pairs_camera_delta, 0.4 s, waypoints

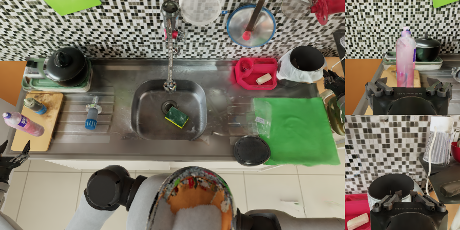R 674 -192 934, 7 -72 69, 100 7 -3, 19. L -659 109 915, 1 -81 58, 100 1 0, 93. Camera 1139, 0 -35 -94

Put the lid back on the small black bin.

R: position x=-20 y=+97 z=-29 rotation rx=+20.2 ry=+7.5 rz=+5.6 grip=+1 | L: position x=+0 y=+0 z=+0 rotation rx=-0.1 ry=+0.0 rz=+0.1 grip=+1
